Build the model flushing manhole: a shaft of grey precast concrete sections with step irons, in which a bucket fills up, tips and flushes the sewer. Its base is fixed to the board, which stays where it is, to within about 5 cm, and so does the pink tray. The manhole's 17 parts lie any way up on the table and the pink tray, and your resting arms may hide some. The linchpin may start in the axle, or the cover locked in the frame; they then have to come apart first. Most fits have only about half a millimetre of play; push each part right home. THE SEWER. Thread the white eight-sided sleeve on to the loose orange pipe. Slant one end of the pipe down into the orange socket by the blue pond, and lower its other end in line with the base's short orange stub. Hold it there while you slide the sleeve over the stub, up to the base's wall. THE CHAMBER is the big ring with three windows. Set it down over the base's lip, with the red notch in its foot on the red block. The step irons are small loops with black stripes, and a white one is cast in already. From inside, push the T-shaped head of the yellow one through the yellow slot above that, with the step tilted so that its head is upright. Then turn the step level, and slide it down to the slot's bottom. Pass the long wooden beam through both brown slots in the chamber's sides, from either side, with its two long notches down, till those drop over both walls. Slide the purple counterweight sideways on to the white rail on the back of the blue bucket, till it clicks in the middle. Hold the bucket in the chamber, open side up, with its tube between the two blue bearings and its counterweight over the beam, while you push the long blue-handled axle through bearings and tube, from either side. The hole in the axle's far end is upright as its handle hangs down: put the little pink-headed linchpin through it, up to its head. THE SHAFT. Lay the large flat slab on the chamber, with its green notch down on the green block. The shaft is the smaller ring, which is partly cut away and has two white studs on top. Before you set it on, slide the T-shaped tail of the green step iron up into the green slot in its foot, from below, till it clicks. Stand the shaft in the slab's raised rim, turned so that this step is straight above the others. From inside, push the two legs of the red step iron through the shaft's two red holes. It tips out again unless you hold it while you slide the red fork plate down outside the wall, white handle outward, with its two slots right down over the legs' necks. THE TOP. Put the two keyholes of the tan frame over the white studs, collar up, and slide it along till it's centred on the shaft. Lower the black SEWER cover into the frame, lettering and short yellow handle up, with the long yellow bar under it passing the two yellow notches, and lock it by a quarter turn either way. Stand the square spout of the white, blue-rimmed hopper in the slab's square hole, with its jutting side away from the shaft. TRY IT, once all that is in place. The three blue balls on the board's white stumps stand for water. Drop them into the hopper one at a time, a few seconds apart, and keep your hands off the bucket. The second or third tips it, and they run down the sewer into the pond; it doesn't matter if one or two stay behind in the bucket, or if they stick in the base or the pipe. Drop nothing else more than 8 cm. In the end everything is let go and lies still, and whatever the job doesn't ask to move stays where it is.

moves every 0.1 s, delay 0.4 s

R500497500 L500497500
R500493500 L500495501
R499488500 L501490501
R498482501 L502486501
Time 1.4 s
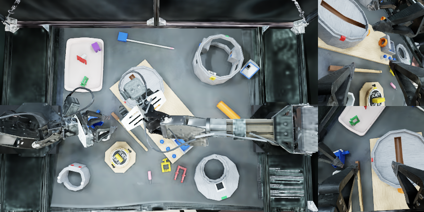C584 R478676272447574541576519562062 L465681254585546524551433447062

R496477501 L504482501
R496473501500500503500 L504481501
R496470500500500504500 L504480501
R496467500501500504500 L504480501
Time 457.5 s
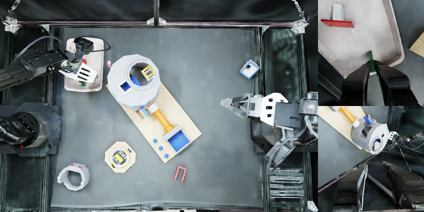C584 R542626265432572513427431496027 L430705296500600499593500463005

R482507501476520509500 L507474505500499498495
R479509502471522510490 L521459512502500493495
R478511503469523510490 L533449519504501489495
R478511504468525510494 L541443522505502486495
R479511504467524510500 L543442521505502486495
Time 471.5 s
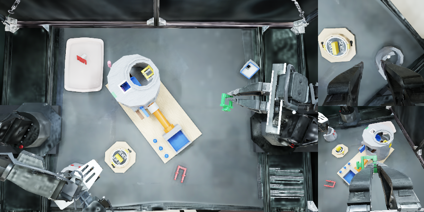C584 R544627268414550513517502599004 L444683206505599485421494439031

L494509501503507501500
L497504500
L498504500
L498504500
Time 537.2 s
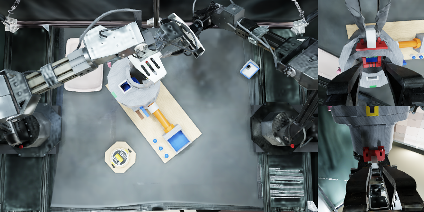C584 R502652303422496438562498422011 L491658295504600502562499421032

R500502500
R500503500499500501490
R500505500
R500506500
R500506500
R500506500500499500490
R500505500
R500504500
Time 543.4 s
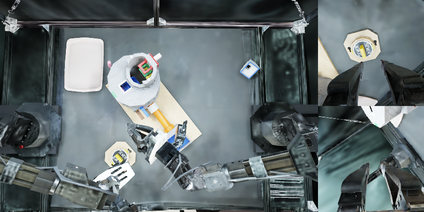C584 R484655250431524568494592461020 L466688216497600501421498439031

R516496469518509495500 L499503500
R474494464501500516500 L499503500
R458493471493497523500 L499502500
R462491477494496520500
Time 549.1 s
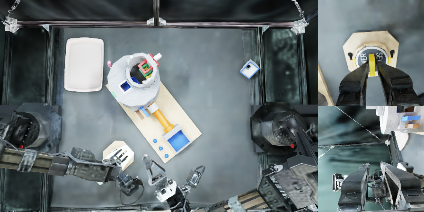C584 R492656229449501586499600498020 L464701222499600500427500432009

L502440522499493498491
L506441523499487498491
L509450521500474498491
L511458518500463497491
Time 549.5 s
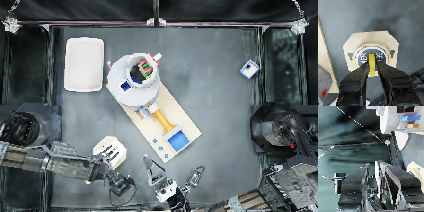C584 R492656229449501586499600498020 L460683228498600500427499432009

L514467514500459497491
L515472513500459497491
L516478511500459498491
L517481511500459499491
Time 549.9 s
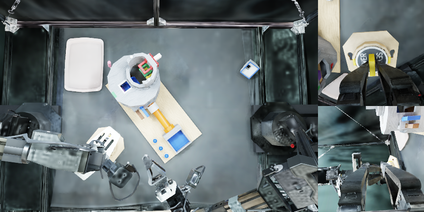C584 R492656229449501586499600498020 L461666237499600501455500411009

L519484510500459499491
L520485510501459498491
L523487509501458498491
L524487509501459498491
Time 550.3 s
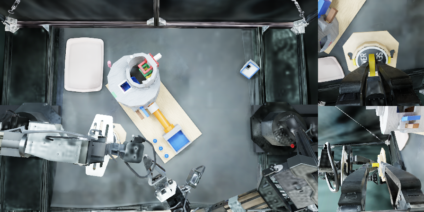C584 R492656229449501586499600498020 L465660241499600501500501400009

L528489511501459498491
L531489512501459498491
L539490514501464498491
L546490515500470498491
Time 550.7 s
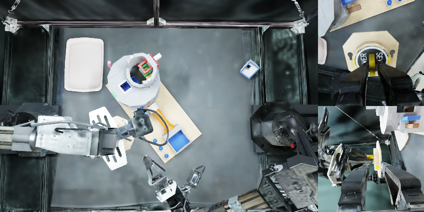C584 R492656229449501586499600498020 L471656244499600501551502414009

L541492513500483499491
L533492511500493499491
L519493505500498498491
L510493502
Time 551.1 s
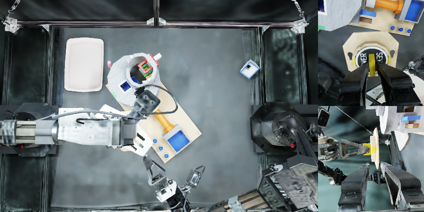C584 R492656229449501586499600498020 L483654248498600501584502445009

L505493501
L503493500
L503494500
L502494500
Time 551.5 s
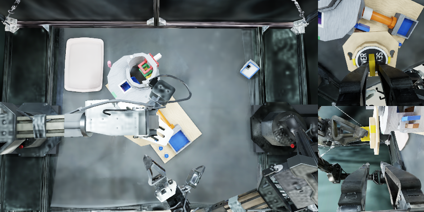C584 R492656229449501586499600498020 L491654251497600501587503450009

L502495500
L501496501
L500497500
hold
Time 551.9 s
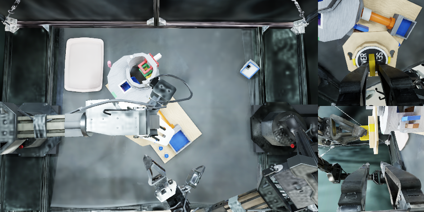C584 R492656229449501586499600498020 L491653251498600501587502450009

hold
R497500505
R494500510
R491501517501501500500
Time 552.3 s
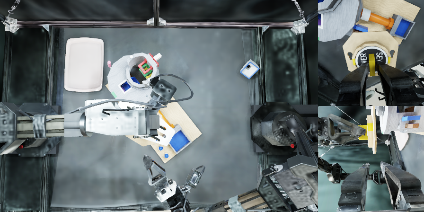C584 R492656229449501586499600498020 L492653251499600501587501450009

R490502521
R492502517
R493503513
R493503512
R494502513
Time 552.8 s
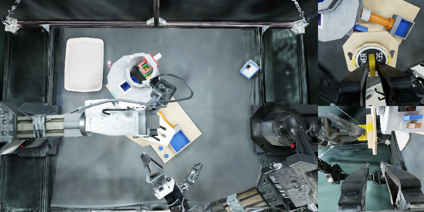C584 R490656234449501586499600499020 L492653251499600501587501451009

R494502512
R497502508
R497502508
R497502508
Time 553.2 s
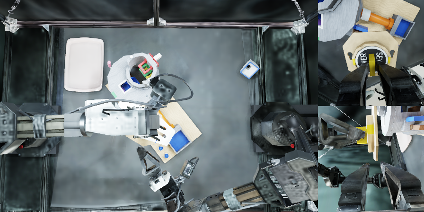C584 R488656237449501586499600499020 L492653251499600501587501451009

R496502510
R496502510
R498502508
R499502505
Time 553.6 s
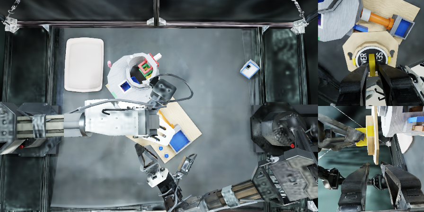C584 R486656239449501586499600499020 L492653251499600501587501451009

R500502503
R500502502
R500502502
R500502502
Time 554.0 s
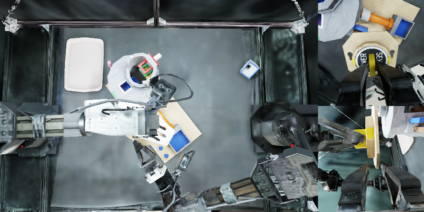C584 R485656241449501586499600499020 L492653251499600501587501451009

R500502502
R500502502
R500502502
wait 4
R500500500500501501480
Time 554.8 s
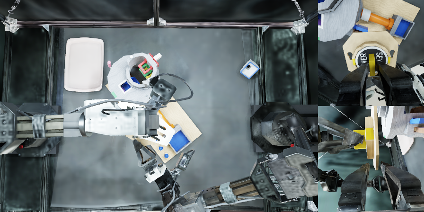C584 R485657241449500586499600499020 L492653251499600501587501451009

R500500500500501501480
R500500500500500500492
hold
hold
hold
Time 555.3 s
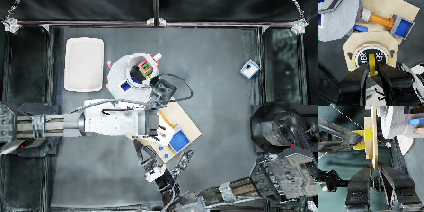C584 R485657242450500586499600500004 L492653251499600501587501451010

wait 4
L500500500501507500491
L500500499501515500491
L500499499501523500491
L500499500502527500491
L500500499502529500491
L501500499501529500491
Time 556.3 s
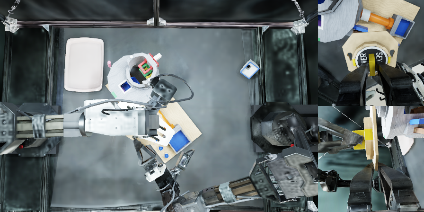C584 R485657242450500586499600500004 L491653251499600501583501444010

L501500499500529500491
L500500499500530500491
L500500499501530501491
L500500499501530501491
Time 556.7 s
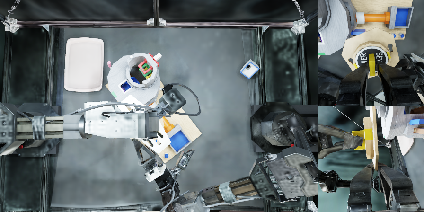C584 R485657242450500586500600500004 L491653251500600503559502419010

L500500499500529501491
L500500499500529501491
L500500499500529501491
L500500499500529501491
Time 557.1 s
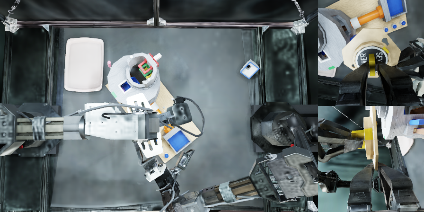C584 R485657242450500586500600500004 L492653251500600503524503403010

L499500499500529501491
L499500498500530501491
L499500498500527500491
L499500499500523500491
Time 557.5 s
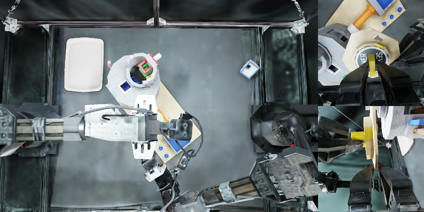C584 R485657242450500587500600500004 L492653251500600502488502401010

L499500499500514500491
L499500498500506500491
L499499498
L499499498
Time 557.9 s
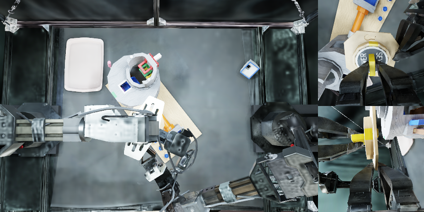C584 R485657242450501587500600499004 L492653252500600502455502411010

L499499498
L499499498
hold
hold
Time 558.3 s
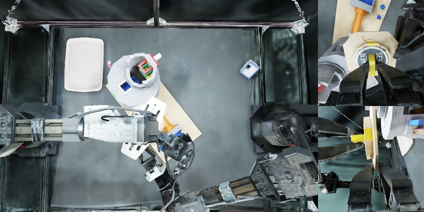C584 R485657242450501587500600499004 L492653252500600502452502413009

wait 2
L500499500
L500497500
L501497500
L501495500
L501495500
L501496500
L502498499
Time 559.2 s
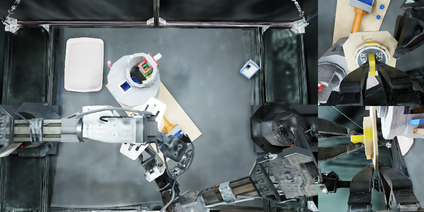C584 R485657242450500586499600499004 L492652251500600502451502413009

L501499499
hold
hold
hold
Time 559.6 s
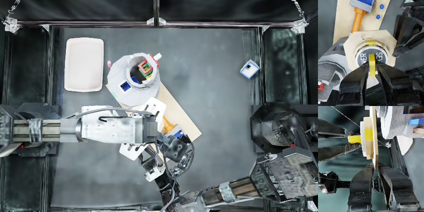C584 R485657242450501586500600499004 L492651251500600503451502413009

hold
hold
hold
hold
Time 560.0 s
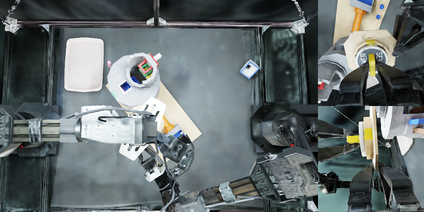C584 R485657242450501586500600499004 L492651251501600503451502413009

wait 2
L501497500
L501493499
L500492499
L501493500
L501491500
L501488500500500502491
L500493499
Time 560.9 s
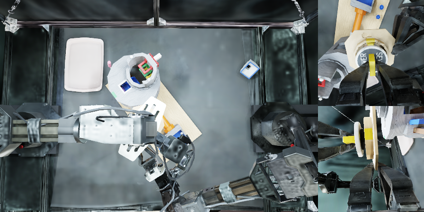C584 R485657242450500587499600499004 L492648251501600502450503413009

L500499500
L501502500
L501502500
L501502500
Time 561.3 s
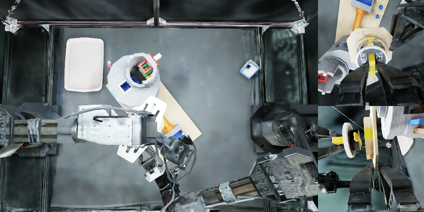C584 R485657242450500587499600499004 L492644251500600502451502413009

L501502500
hold
hold
hold
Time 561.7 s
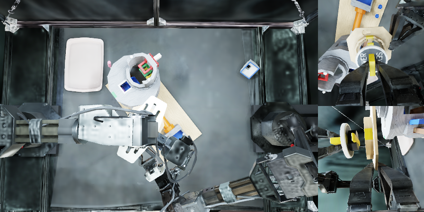C584 R485657242450500586499600499004 L492644251500600502450502413009

hold
L502499502500497498491
L503496504500494497491
L504494507500488494491
L506492509500485493491
L507488512499483491491
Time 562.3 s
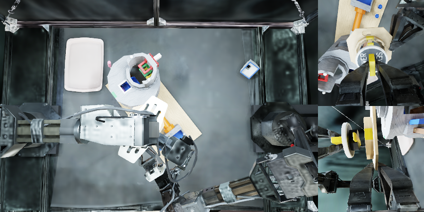C584 R485657242450500586499600499004 L492644251500600502451502413009

L505485515499482490491
L506484515499482490491
L505484514499483490491
L505484513498483490491
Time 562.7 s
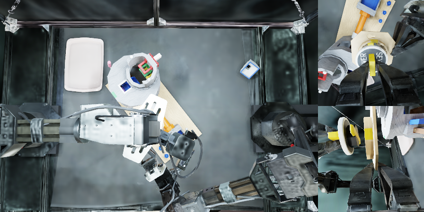C584 R485657242450500586499600499004 L495644252505600502465504407009

L505482513498483489491
L505483514498483490491
L504484514498484491491
L504484513497484491491
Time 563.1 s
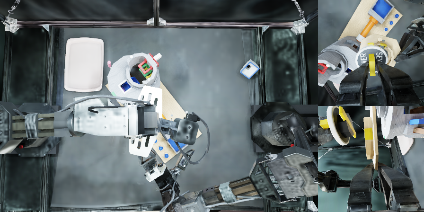C584 R485657242450500586499600499004 L498640256516599503488505401009

L504483514497484490491
L505481514497483489491
L505479516497481488491
L506475521493474485491
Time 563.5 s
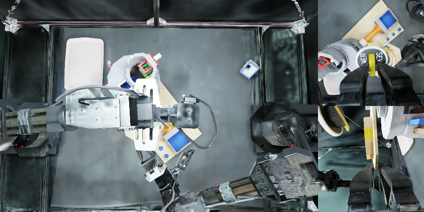C584 R485657242450500586499600499004 L500637259523597503505502400009

L507470527489467482491
L498481532481467486491
L489496533473471490491
L480507533465476494491
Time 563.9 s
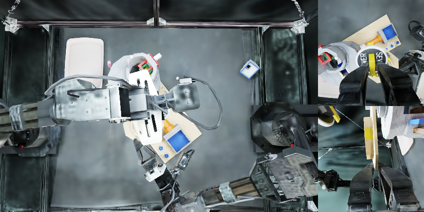C584 R485657242450500586499600499004 L503632262534594505528494404009

L475511531461479495491
L475506529460479493491
L476499526460479491491
R497494508500503501497 L478490526463479488491
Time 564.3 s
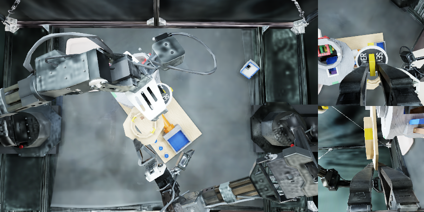C584 R485657242450500586499600499004 L501629272546588491557463427009

R493489516500505501497 L480485528465478486491
R488479532500509500497 L484484525473481488491
R485473547500512500497 L487486521479485490491
R486472558499515500497 L492491510488492493491
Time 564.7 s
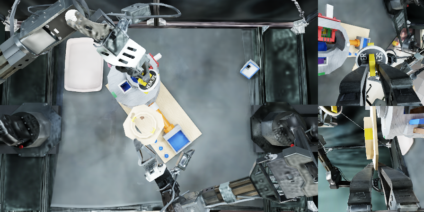C584 R485657242450500587499600499004 L493631282559573465566431469009

R487474563499516500497 L496495503494496497491
R490486566499517500497 L498497500
R492497569498517500497 L498498499
R496508561498515500497 L498498499
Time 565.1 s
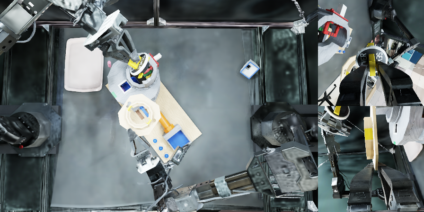C584 R481647254460500592499600499004 L489627290574554460560420501009

R498513553499512500497 L498498499
R499515531499507500497 L498499500
R499515514499503500497
R499511504 L499500502
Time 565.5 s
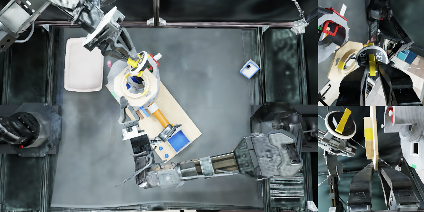C584 R478644277479501598498600498004 L488627290574554460559419503009

R498507501
R499505501
R499505501
R499504501
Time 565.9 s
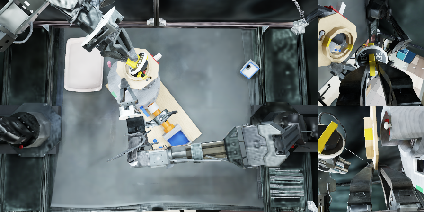C584 R478648285485502599498600498004 L488626289575553460559419503009

R499505501
R500503501
hold
hold
hold
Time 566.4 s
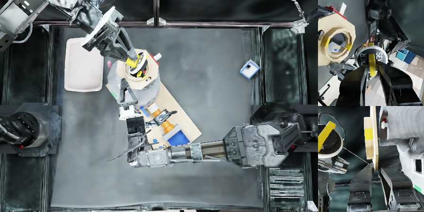C584 R478649285485502599498600498004 L488626290575553460559419503009

R499502500501501499497
R498502501
hold
R500497501
R500497501
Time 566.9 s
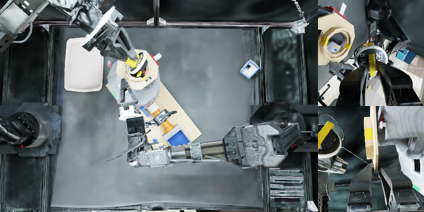C584 R477650285485502599498600498004 L488626290575553460559419503009

R500497501
R500497501
hold
hold
